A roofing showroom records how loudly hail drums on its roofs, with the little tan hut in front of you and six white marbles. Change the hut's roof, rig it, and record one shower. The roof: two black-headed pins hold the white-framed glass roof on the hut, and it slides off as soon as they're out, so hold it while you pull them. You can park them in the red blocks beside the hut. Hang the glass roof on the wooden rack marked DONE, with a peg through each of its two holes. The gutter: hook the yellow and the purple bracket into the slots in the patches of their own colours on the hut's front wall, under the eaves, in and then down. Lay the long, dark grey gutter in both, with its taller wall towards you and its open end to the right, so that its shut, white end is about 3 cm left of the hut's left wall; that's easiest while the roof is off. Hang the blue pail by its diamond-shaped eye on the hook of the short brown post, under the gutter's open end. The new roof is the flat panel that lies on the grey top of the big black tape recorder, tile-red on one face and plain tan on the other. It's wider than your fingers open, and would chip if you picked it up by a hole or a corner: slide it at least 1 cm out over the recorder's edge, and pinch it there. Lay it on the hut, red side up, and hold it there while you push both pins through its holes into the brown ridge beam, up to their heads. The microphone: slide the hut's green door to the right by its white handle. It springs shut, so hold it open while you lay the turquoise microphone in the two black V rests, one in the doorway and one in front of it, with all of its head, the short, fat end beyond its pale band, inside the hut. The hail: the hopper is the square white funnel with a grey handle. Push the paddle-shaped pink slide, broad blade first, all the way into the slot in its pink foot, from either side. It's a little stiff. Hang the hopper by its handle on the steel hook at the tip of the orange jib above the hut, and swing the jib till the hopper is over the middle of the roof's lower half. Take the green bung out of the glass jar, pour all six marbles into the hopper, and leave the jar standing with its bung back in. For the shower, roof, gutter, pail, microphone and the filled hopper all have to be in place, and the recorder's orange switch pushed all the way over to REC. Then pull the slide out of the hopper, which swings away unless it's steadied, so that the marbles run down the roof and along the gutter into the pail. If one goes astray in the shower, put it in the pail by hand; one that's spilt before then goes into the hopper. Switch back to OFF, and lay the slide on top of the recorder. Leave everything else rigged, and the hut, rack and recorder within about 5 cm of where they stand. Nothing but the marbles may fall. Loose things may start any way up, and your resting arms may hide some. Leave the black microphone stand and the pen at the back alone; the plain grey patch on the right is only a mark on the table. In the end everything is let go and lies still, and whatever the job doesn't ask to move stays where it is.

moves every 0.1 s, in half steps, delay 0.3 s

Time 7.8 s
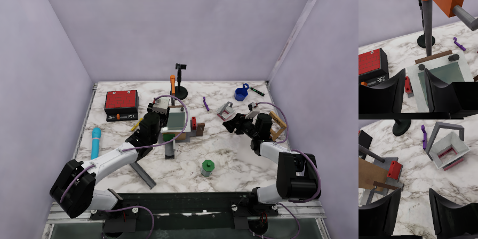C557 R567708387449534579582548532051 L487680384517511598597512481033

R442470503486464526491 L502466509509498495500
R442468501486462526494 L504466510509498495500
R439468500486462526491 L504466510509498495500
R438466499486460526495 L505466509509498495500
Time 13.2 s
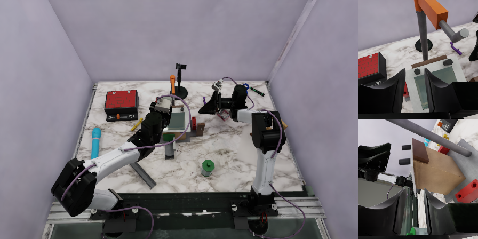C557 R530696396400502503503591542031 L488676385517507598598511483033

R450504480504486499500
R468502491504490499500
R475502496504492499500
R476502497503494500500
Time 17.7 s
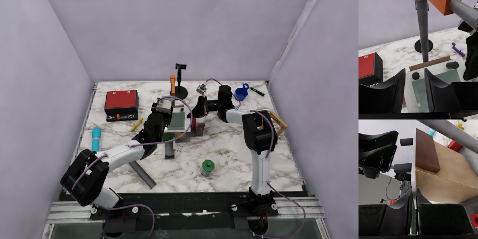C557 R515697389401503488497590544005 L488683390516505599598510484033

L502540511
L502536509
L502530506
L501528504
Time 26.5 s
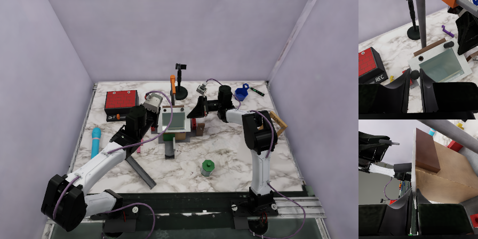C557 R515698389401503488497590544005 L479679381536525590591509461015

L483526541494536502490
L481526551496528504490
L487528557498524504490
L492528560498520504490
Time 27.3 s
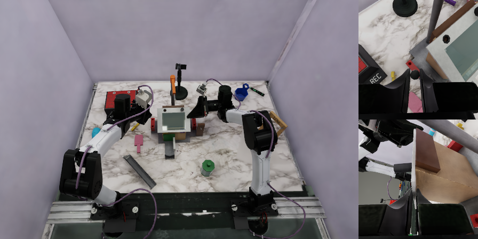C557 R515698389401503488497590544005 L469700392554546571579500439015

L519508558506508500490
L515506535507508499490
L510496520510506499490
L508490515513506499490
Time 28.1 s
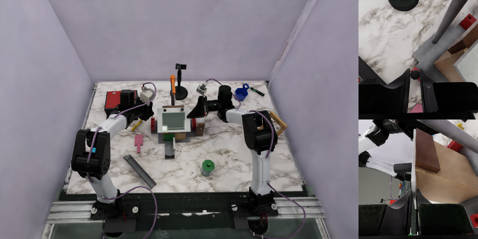C557 R515698389401503488497590544005 L470710402556551565577498436015

L504510502507504499490
L503506503507504499490
L505498506507504499490
L505494506509504498490
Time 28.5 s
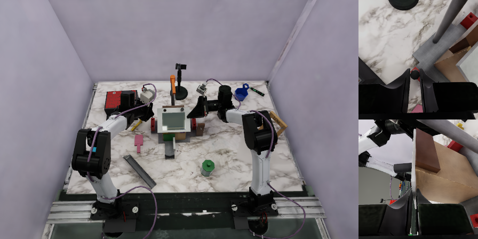C557 R515698389401503488497590544005 L470712401556551565577498436015

L507490507509504498490
L505492506509504498490
L505490506507504499490
L507490505507504499490
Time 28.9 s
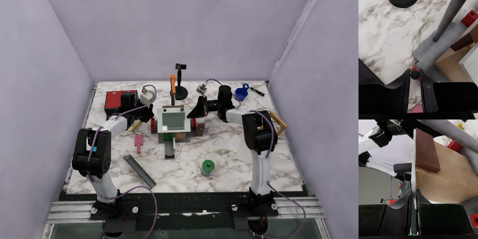C557 R515698389401503488497590544005 L470713401556551565577498436015

L507492505507504499490
L507492505507504499490
L505492506507504499490
L505492506507504499490
L505492506507504499490
L505492506507504499490
L505492506507504499490
L504492504507504499490
L503494503506502500490
L501496501
hold
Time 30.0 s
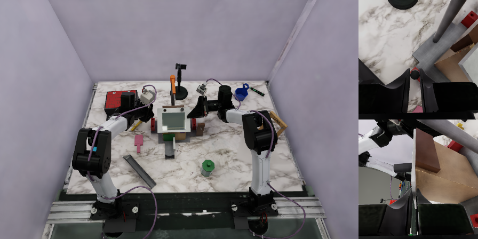C557 R515698389401503488497590544005 L470713402557550566576499435015

hold
L501504501
L501510501
L501516501500502500490
L501522501
L503522503
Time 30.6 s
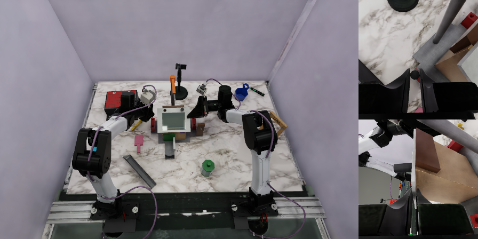C557 R515698389401503488497590544005 L471712402557549566576500435015

L503514503
L501506501
hold
hold
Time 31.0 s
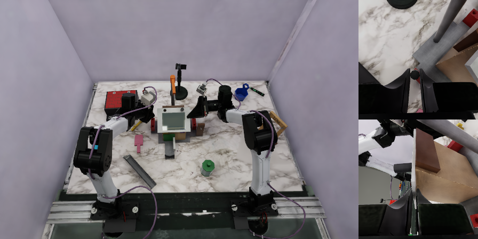C557 R515698389401503488497590544005 L471716402557550565575499434015

hold
hold
L501506499
L500510500
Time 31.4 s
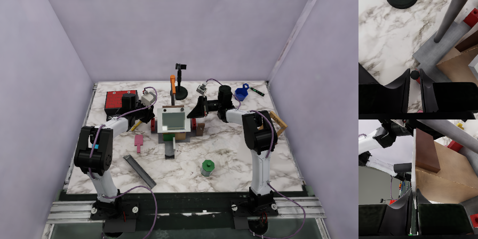C557 R515698389401503488497590544005 L471716403557549565575500434015

L501514501
L500518503
L501520501
L500524503
L500500500
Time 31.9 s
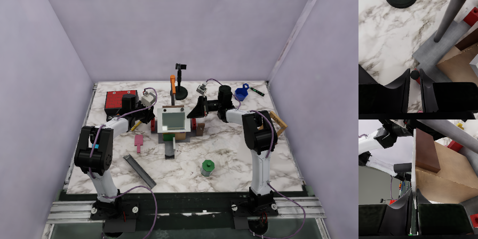C557 R515698389401503488497590544005 L471717402558549565575500434015

L500500500500500500490
hold
hold
L501502501
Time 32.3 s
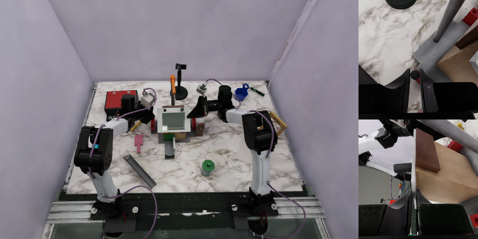C557 R515698389401503488497590544005 L471717402559548565575499434015

L501502504498498504490
L501508504
L501512504
L501518504
L501524504
L501530504
L501534504
L500500500500500500490
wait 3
L500484500
L500468500
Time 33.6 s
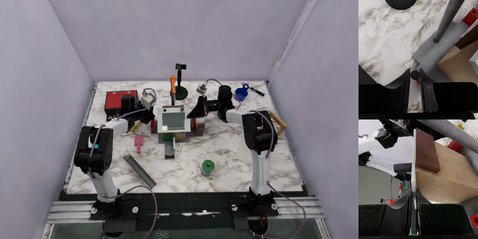C557 R515698389401503488497590545005 L471717402559547566575500433015

L500448500497498503490
L501430501
L501436504
L501448504
L500472503
L501484501
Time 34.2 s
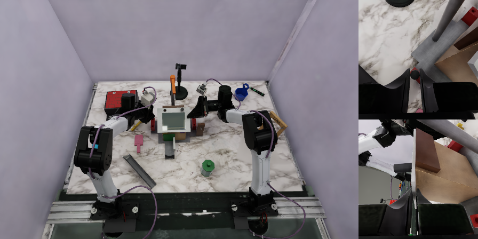C557 R515698389401503488497590545005 L471715402559550564575498433015

L500490503
L500490503
L500490503
L500490503
L500490503
L499490501
L499490501
L499490501
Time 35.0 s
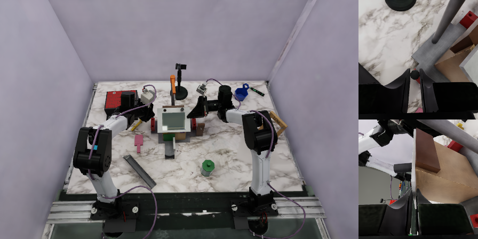C557 R515698389401503488497590545005 L471713402559550564574498433015

L499490501
L499490501
L499488501
L499488501
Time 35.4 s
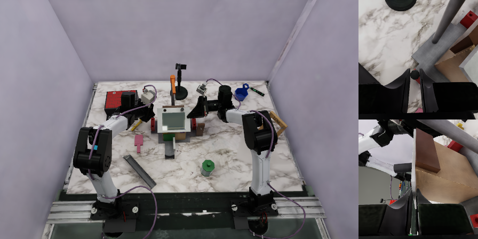C557 R515698389401503488497590545005 L471713402558550564575499434015

L499488501
L499488501
L499488501
L499488501
L499490501
L499490501
L499492501
L500496500
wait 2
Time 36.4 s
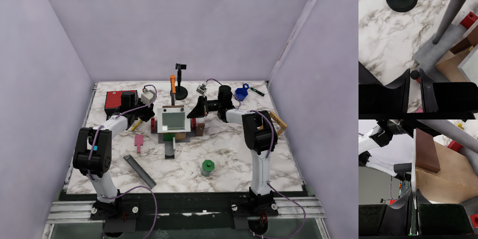C557 R515698389401503488497590545005 L471713403558549565575500434015

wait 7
L500506500
L500512500
L500518500
L500524500
L500526503
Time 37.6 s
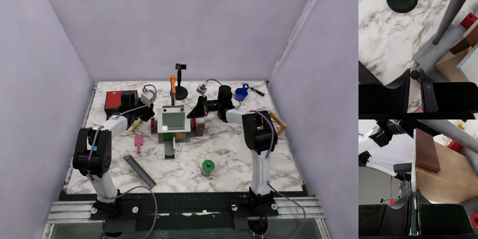C557 R515698389401503488497590545005 L471712403558549565575500434015

L500526503
L501524504
L500524503
L501526501
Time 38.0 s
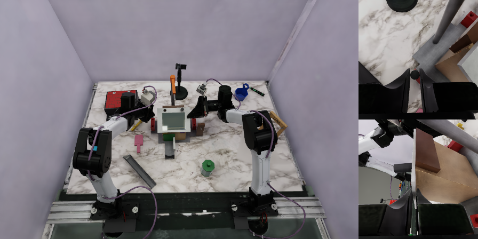C557 R515698389401503488497590545005 L471713402558548566575501434015

L500526500
L500528500494500502490
L500528500493500501490
L500528500493500501490
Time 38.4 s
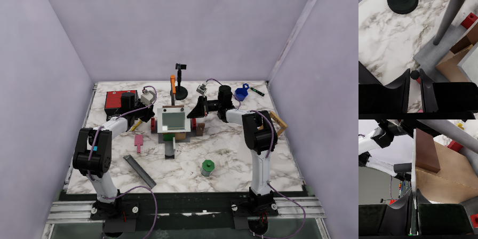C557 R515698389401503488497590545005 L471713403558547567575501434015

L500528500493500501490
L500528500493500501490
L500528500493500501490
L500528500493500501490
L500528500493500501490
L500526500493500501490
L500520500
L500508500
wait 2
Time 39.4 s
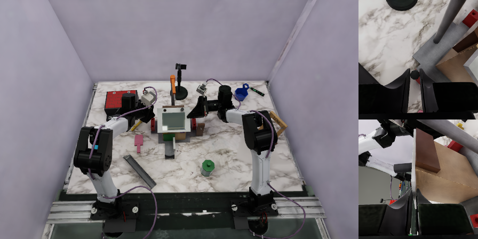C557 R515698389401503488497590545005 L471715403558549565575500434015

L500504500
L500510500
L500516500
L500520500
L500524500
L500526497
L499532496
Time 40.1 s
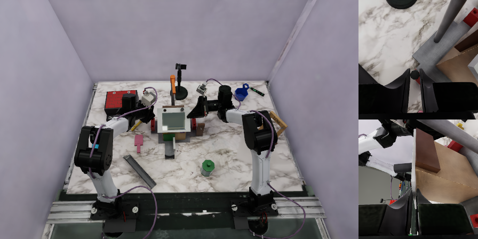C557 R515698389401503488497590545005 L471716403558549565575500434015

L499536493
L499542490493500501490
L498548489491500502490
L498544486491500502490
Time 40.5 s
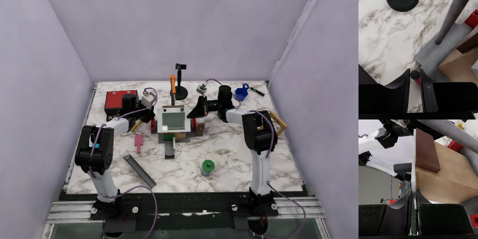C557 R515698389401503488497590545005 L471717404558547567575502434015

L498538483490500501490
L500530482490502501490
L500528482490502501490
L500528482487502501490
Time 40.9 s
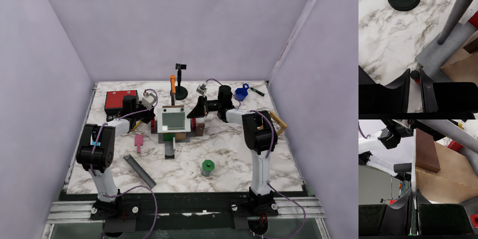C557 R515698389401503488497590545005 L471719405557546568575503434015

L500528482487502501490
L500528482489502499490
L500528482489502499490
L500528482487502501490
L500528482487502501490
L500528482489502499490
L500528482489502499490
L500528482489502499490
L500528482489502499490
L500526482489502499490
L500526482490502501490
L500524482490502501490
L500524482487502501490
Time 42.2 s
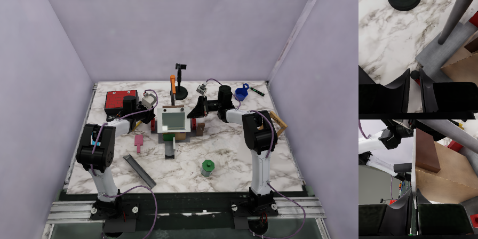C557 R515698389401503488497590545005 L471719405557546568575503434015

L500522482487502501490
L500522482487502501490
L500524482487502501490
L500522482487502501490
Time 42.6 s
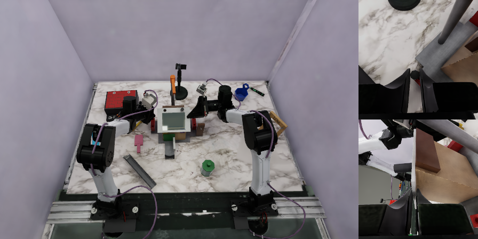C557 R515698389401503488497590545005 L471720405557545568575504434015

L500522482487502501490
L500522482487502501490
L500522482487502501490
L501506489493500501490
L500488497497500500490
L499468493
L501450489493500501490
L500430484492500499490
L501412480492502499490
L504426480495502497490
L505450485
L505462503504500496490
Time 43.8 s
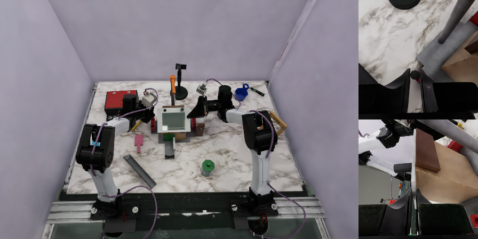C557 R515698389401503488497589545005 L470717405556549567576503435015

L506464513510500496490
L507460517514500495490
L507458520514500495490
L507458520514500495490
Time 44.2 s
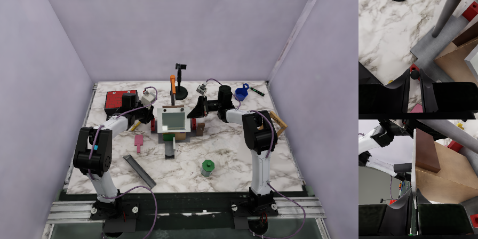C557 R515698389401503488497589545005 L470717400556555562575498434015

L507458520514500495490
L507458520514500495490
L507458520514500495490
L507460520514500495490
L507460520514502495490
L506462519514502495490
L503466516513502497490
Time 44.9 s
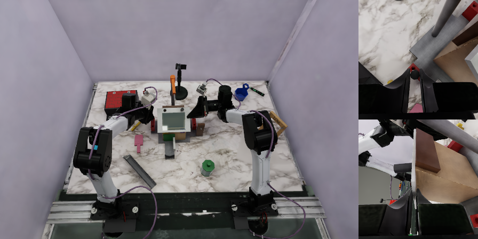C557 R515698389401503488497589545005 L470716400556554562575497434015

L503466516511500498490
L502468514511500498490
L502470514511500498490
L502470514511500498490
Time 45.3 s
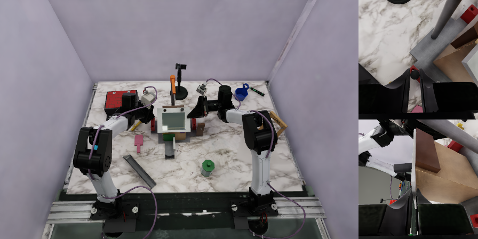C557 R515698389401503488497589545005 L471716401557553563575497434015

L502470514510500499490
L501470513510500499490
L501472513510500499490
L501470513510500499490
L501470513510500499490
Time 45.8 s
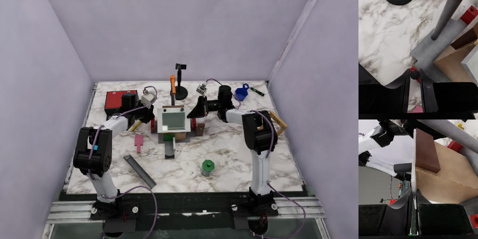C557 R515698389401503488497589545005 L471715401557552563575497434015

L501472513510500499490
L501472513510500499490
L501472513510500499490
L501470513510500499490
L501472513510500499490
L501472513510500499490
L501472513510500499490
L501478513510500499490
L501484513510500499490
L502492511510500499490
L501500510507500499490
L500510506
L499518501
L499520499
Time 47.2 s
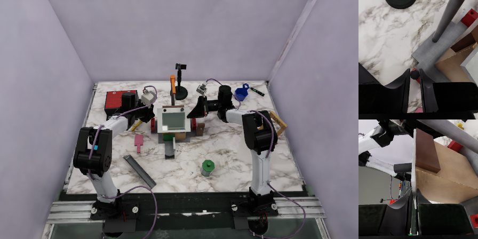C557 R515698389401503488497589545005 L471714402558550565575499434015

L499524496
L499526493
L498528491
L498528491
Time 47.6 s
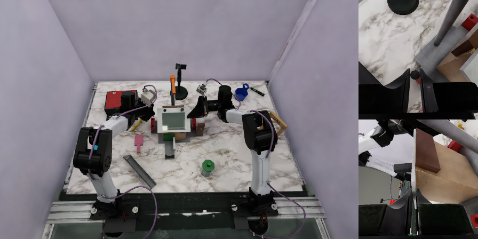C557 R515698389401503488497589545005 L471712404558547566575501434015

L498528491
L498528491
L498530491494500502490
L498530491
L498530491494500502490
L498528491
L498530491494500502490
L498528491
L498526491
L499526493
L498526494
L498526494
L498524494
L498524494
L498524494
L498524494
L499526493
L498524494
L499518496
L499510499
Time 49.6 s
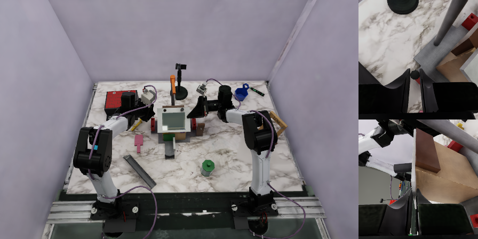C557 R515698389401503488497589545005 L471713403558548566575501434015

L499508499
L499508499
L499512499
L499518499
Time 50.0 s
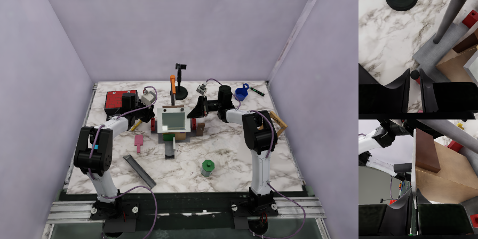C557 R515698389401503488497589545005 L471715403558549565575500434015

L499524499
L499526499
L500526500
L500524500
L499530499
L499534496
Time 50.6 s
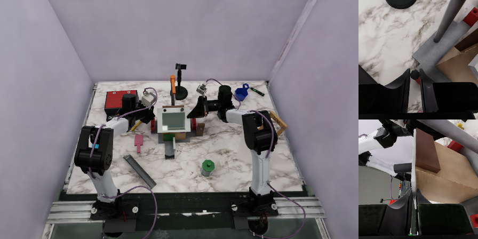C557 R515698389401503488497589545005 L471717403558549565575500434015

L498540491
L496546490491498502490
L497546487491498502490
L495542486489498502490
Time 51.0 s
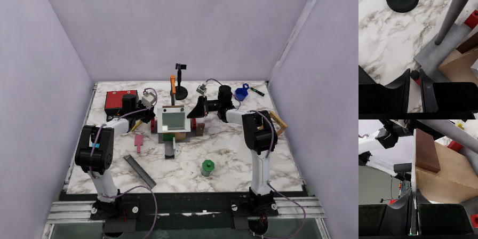C557 R515698389401503488497589545005 L471717404558546567575502434015

L495536483489498502490
L495532483487500503490
L495532483487500503490
L495532483487498503490
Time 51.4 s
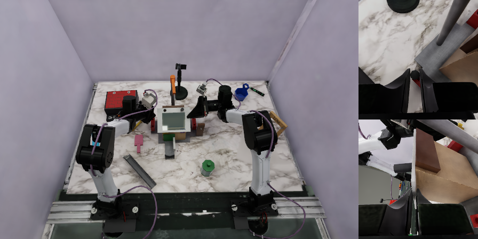C557 R515698389401503488497589545005 L472718405558545568575503434015

L495532483487498503490
L495532483487498503490
L495532483487498503490
L495532483487498503490
L495532483487500503490
L495532483487500503490
L495532483487500503490
L495532483487498503490
L495532483487498503490
L495532483487498503490
L495532483487498503490
L495530483487498503490
L495530483489500502490
L497526484489500502490
L498526483489500502490
L498526483487500501490
L498524483487500501490
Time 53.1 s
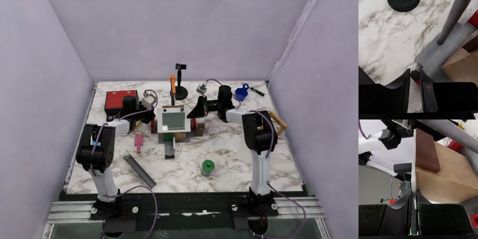C557 R515698389401503488497589545005 L471719405558545568575503434015

L498524483487500501490
L498524483487500501490
L499506490493500501490
L500490497497500500490
L499470493
L499450490493500501490
L498430486490500501490
L498412483492500499490
L501428480495502497490
L504448486
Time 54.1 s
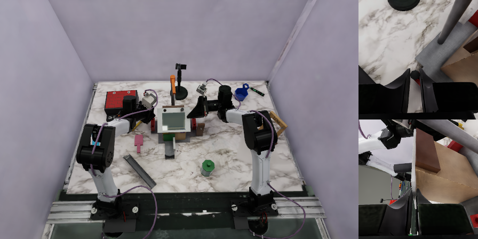C557 R515698389401503488497589545005 L471719405557547567575503434015

L507458505507502496490
L506458516513500494490
L507456520516500494490
L507456520516500494490
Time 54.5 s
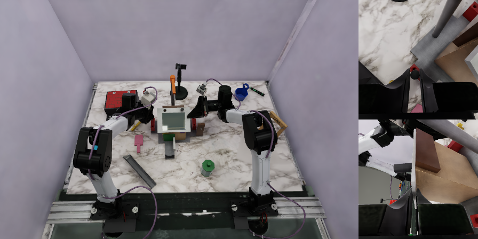C557 R515698389401503488497589545005 L470717400556554562575498434015

L507456520516502494490
L507456520516502494490
L507456520516502494490
L507456520516502494490
L509456519516502494490
L507458520514500495490
L506460519514500495490
L505462517513500497490
L505462517514500498490
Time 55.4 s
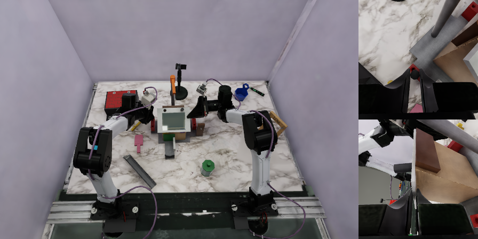C557 R515698389401503488497589545005 L470716400557554562575497434015

L505462517514500498490
L505462517514500498490
L503462516514500498490
L503462516514500498490
L503462516514500498490
L503462516514500498490
L503464516513500497490
L502466514511500498490
L502468511510500499490
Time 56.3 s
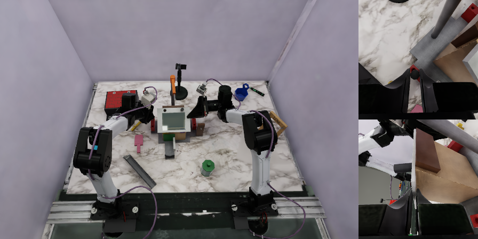C557 R515698389401503488497589545005 L470716400557553563575497434015

L502472509509500498490
L502472509509500498490
L502474509507500499490
L502476509507500499490
